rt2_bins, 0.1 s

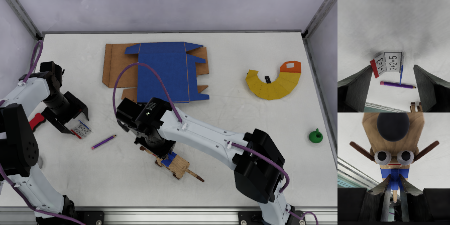R 194 16 98, 2 3 -100, 82 -57 0, 12. L 323 331 25, 0 0 -100, 77 -64 0, 66. Camera -25 -3 869, 42 1 -91, 0 -100 -1

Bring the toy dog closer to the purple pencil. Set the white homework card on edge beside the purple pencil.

0 128 128 128 128 128 128 255 128 128 129 128 128 128 62
